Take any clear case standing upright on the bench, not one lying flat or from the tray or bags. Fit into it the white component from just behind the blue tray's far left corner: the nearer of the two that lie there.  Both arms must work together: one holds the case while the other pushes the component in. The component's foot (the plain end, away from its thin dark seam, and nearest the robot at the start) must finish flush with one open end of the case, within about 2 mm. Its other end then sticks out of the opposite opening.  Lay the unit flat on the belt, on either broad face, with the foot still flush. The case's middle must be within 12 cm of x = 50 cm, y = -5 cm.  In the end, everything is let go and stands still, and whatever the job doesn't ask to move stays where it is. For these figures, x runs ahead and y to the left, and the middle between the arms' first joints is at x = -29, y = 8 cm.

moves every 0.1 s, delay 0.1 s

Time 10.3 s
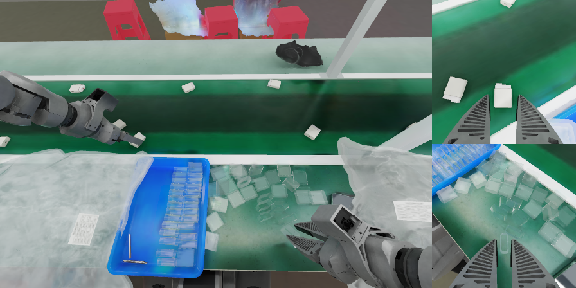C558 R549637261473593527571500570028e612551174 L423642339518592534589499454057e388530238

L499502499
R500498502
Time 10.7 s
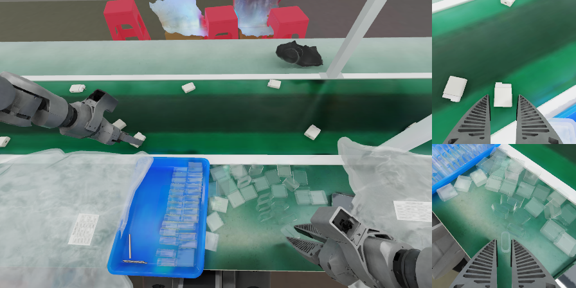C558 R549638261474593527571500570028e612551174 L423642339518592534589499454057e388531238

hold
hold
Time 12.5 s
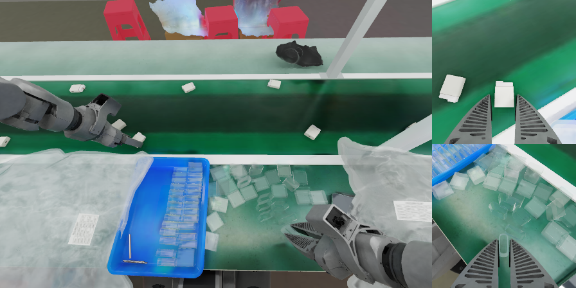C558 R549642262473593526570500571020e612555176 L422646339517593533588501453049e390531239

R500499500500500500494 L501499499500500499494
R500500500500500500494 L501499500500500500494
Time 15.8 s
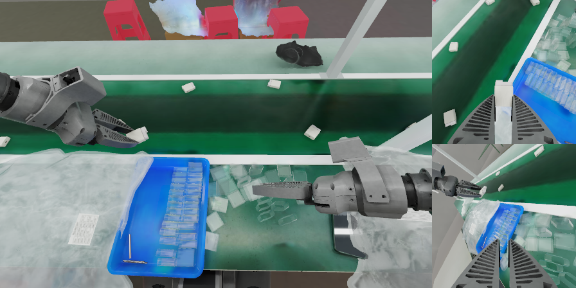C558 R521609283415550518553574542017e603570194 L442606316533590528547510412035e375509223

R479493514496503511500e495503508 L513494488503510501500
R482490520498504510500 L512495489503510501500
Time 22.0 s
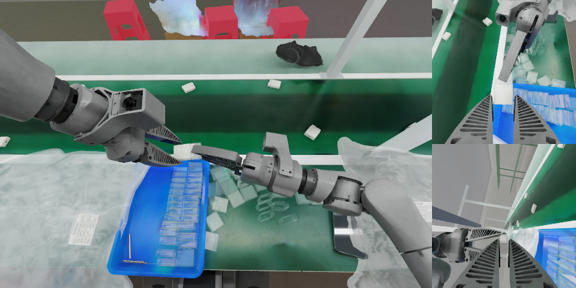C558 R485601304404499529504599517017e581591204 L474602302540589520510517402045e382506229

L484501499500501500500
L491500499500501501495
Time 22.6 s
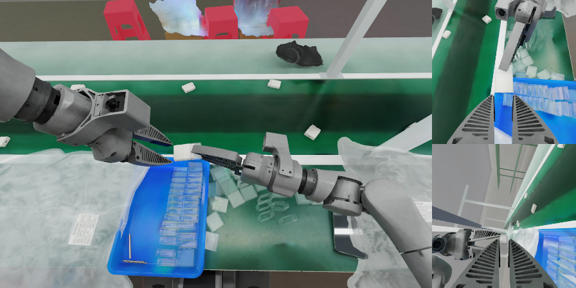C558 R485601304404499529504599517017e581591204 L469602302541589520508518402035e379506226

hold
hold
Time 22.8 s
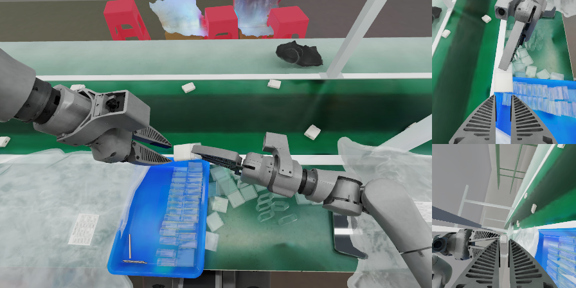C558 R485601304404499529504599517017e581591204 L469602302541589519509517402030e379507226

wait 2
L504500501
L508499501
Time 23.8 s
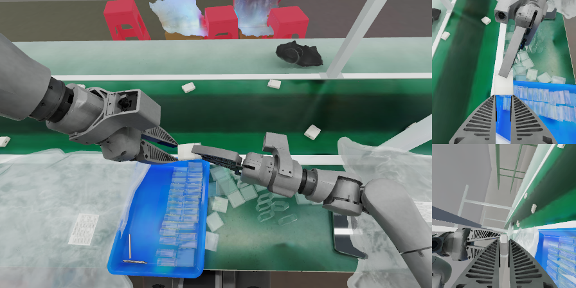C558 R485601304404499529504599517017e581591204 L473602303540589519508518402030e382506229

L506500499
L506499499
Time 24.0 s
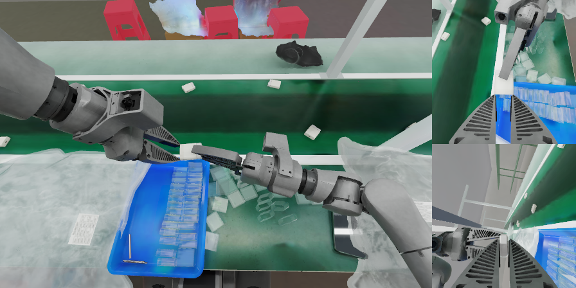C558 R485601304404499529504599517017e581591204 L474602303540589519508518402030e382506229

L505499499
L504500499
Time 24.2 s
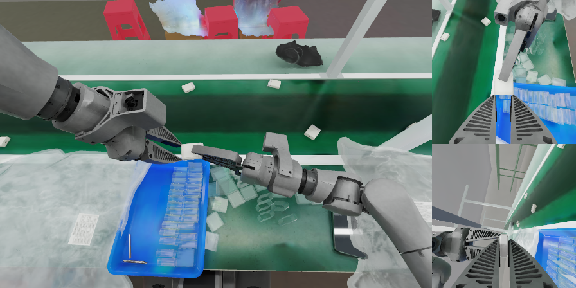C558 R485601304404499529504599517017e581591204 L475602303540589519508518402030e383506230

L504500499
L503499499
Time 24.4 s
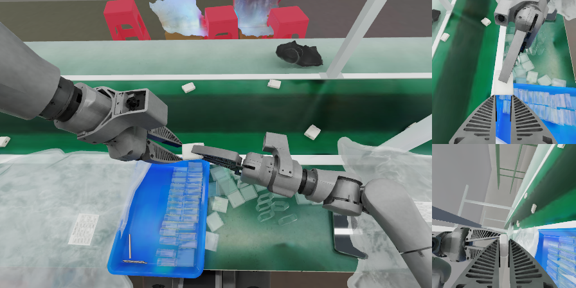C558 R485601304404499529504599517017e581591204 L476602303540589519508518402030e383506230

L502499499
L502499499
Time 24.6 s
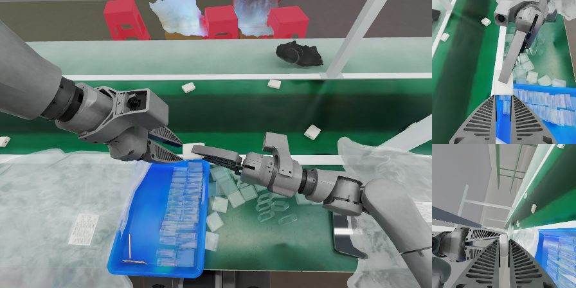C558 R485601304404499529504599517017e581591204 L476602303540589519508518402030e383506230

L502499499
hold
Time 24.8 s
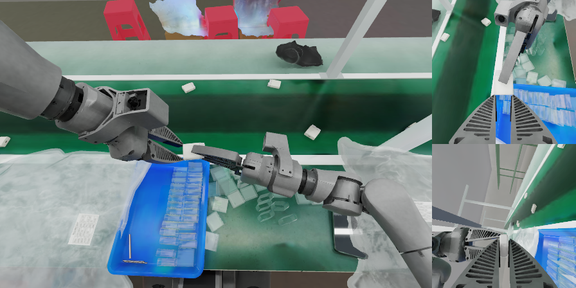C558 R485601304404499529504599517017e581591204 L476602303540589519508517402030e383506230

hold
hold
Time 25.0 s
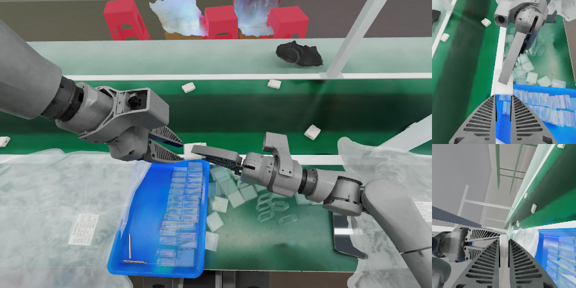C558 R485601304404499529504599517017e581591204 L476602303540589519508517402030e383506231

hold
L499500500500500500526
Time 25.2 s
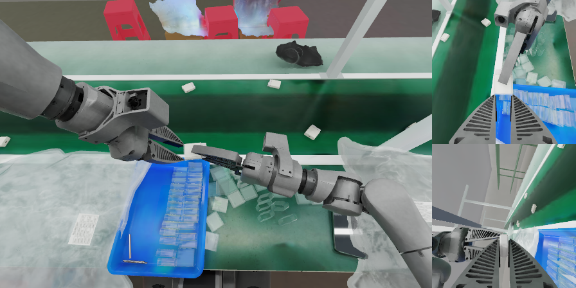C558 R485601304404499529504599517017e581591204 L476602303540589519508517402030e383506231

L497500500500500500526
L498500500500500500515
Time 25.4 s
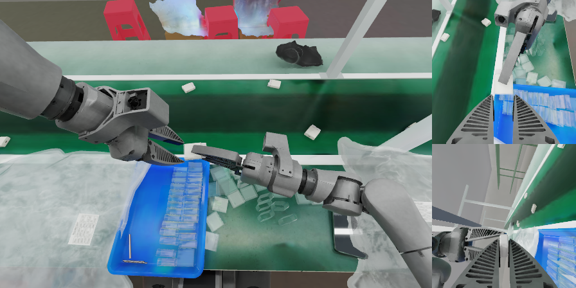C558 R485601304404499529504599517017e581591204 L476602303540589519509517402047e383506230

L498500500
L505500500501501496500
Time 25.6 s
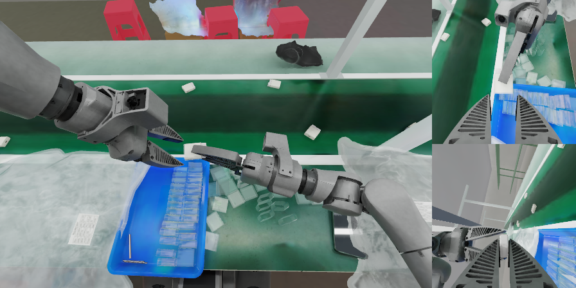C558 R485601304404499529504599517017e581591204 L476602303540589519509517402054e383506230

L510500501501502492500
L508501500501501493500
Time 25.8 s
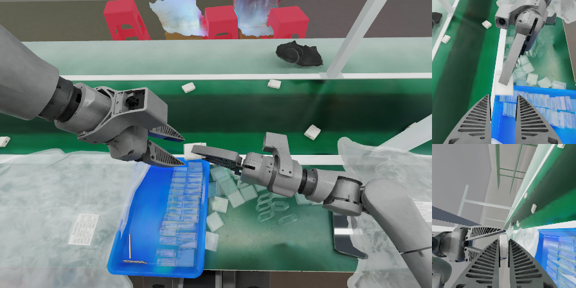C558 R485601304404499529504599517017e581591204 L477602303544588519508517402054e382507230

L506501500501501493500
L507500500501502493500
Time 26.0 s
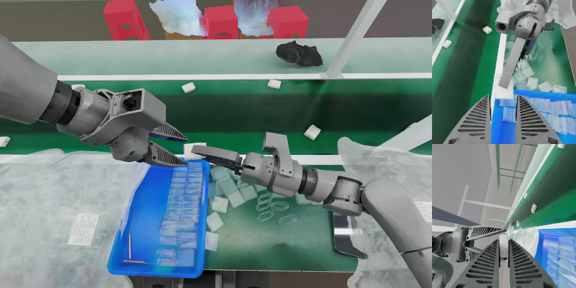C558 R485601304404499529504599517017e581591204 L479602303548585520509518402054e380509229

L506500500500501493500
L505500501500501494500
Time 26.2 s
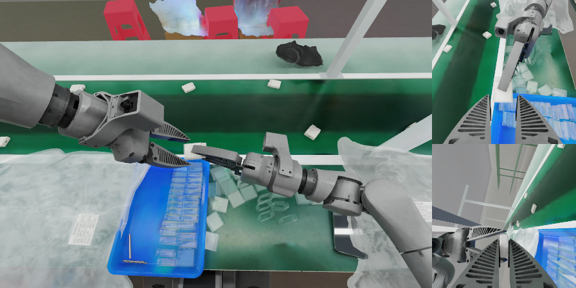C558 R485601304404499529504599517017e581591204 L481602303553583519508517402054e379511228

L503500501501500496500
L503500501501500497500
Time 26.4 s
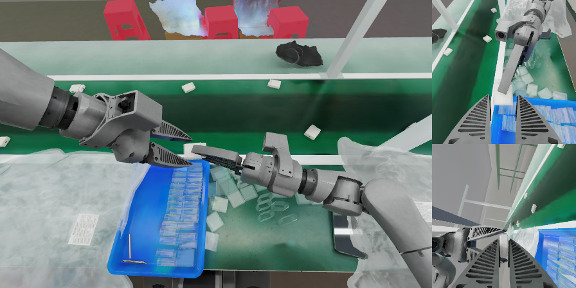C558 R485601304404499529504599517017e581591204 L482602303556581519509517402054e378513227

L505500500500501497500
L505500500500501496500
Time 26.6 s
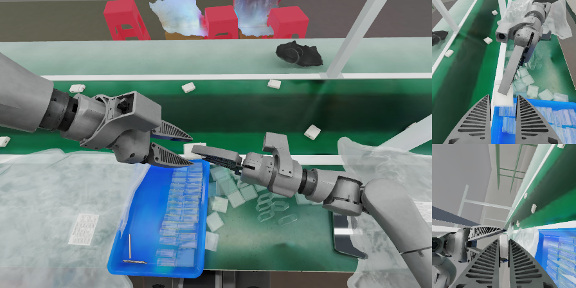C558 R485601304404499529504599517017e581591204 L483602303558579519509518402054e377513227

L503499500
L500500500500500499495
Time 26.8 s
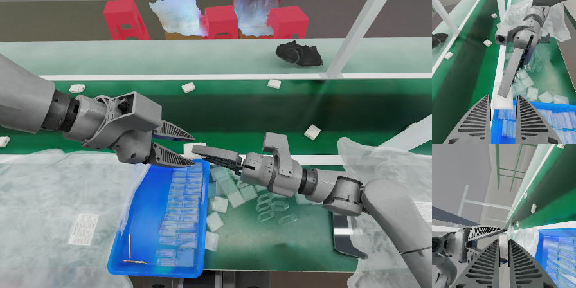C558 R485601304404499529504599517017e581591204 L484602303560578519508517402054e377514227

L500499501501500500495
L500499501501500500491
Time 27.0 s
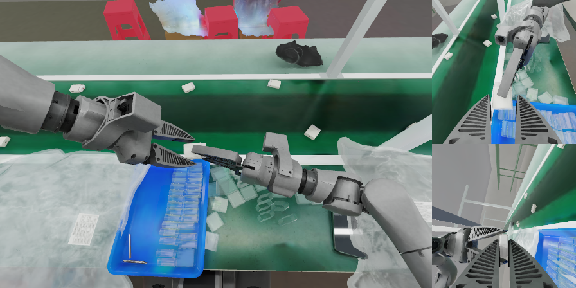C558 R485601304404499529504599517017e581591204 L484602303560578519509517402052e377514226

L500500500500500500491
L500500500500500500491
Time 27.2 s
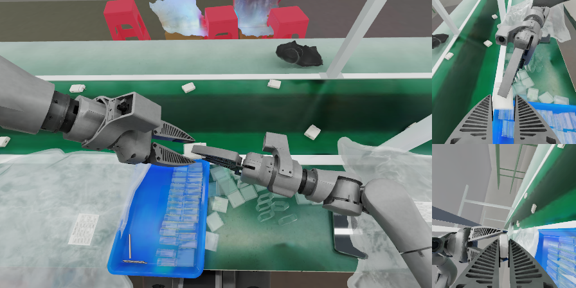C558 R485601304404499529504599517017e581591204 L484602303560578519509517402045e376514226

L500500500500500500491
L500500500500500500491
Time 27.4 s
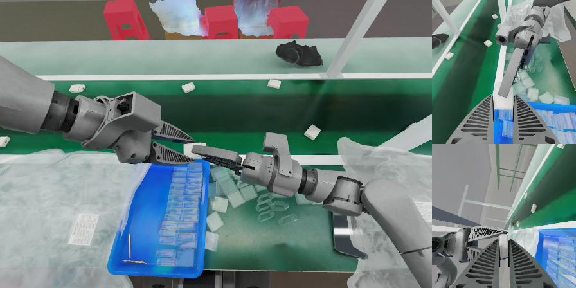C558 R485601304404499529504599517017e581591204 L484602303560578519509518402041e376514226

L500500500500500500495
L500500500500500500495
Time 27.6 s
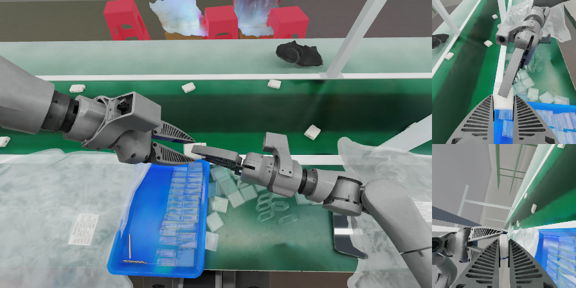C558 R485601304404499529504599517017e581591204 L484602303560578519509518402041e376514226

L500500500500500500495
L500500500500500500506
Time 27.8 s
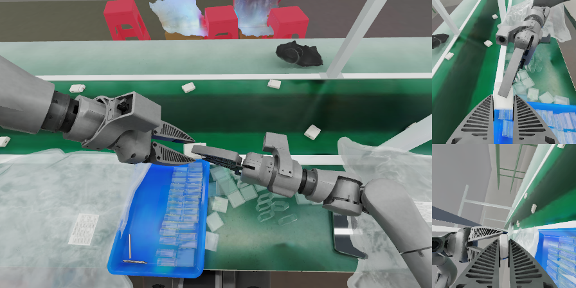C558 R485601304404499529504599517017e581591204 L484602303560578519509518402041e376514226

hold
hold
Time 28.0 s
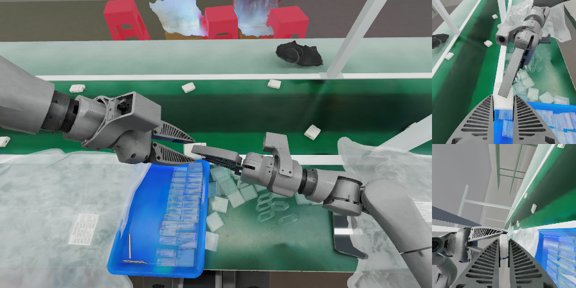C558 R485601304404499529504599517017e581591204 L484602303560578519509518402041e376514226

R501500500500500501520
R501500500500500501520
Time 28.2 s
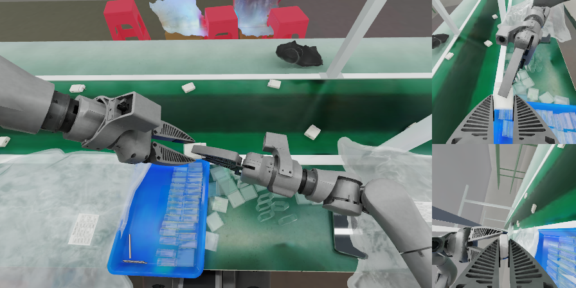C558 R485601304404498529504599517021e581591204 L484602303560578519509518402041e376514226

R500500500500500500512
hold
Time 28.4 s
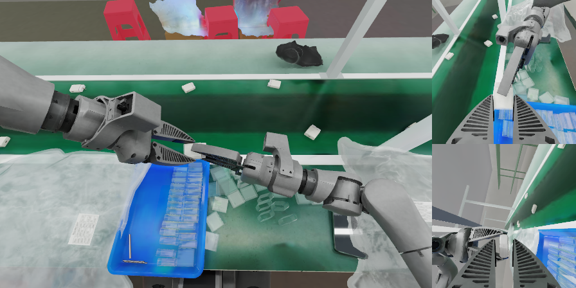C558 R485601304405498530503599517035e581591204 L484602303560578519509518402041e376514226

hold
hold
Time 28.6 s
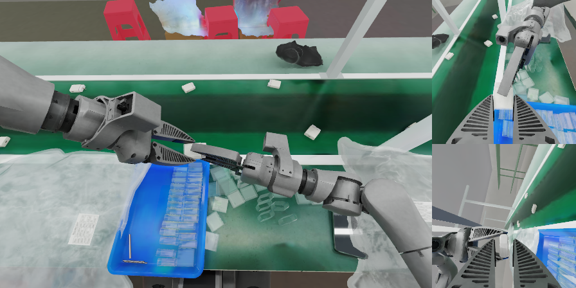C558 R485601304404498529503599517036e581591204 L484602303560578519509518402041e376514226

hold
R508500501
R515499501
R524499501
